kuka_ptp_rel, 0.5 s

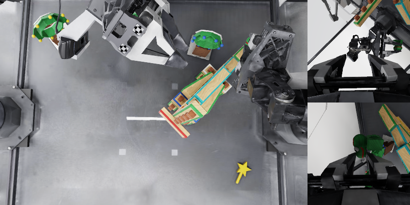R joints -4 -19 35 -51 82 -162, 180 -235 231, 76 -9 -65, -64 14 -76, 24. L joints 30 10 -15 -65 68 -156, 99 -51 392, -51 -79 -35, 68 -13 -72, 52. Camera -7 -11 712, 9 -1 -100, 2 -100 1

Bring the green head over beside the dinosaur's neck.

R: PTP_REL {A1 13.74, A2 -1.68, A3 1.00, A4 -12.45, A5 1.42, A6 -0.19}
R: GRIP(0.0)
L: GRIP(51.9)
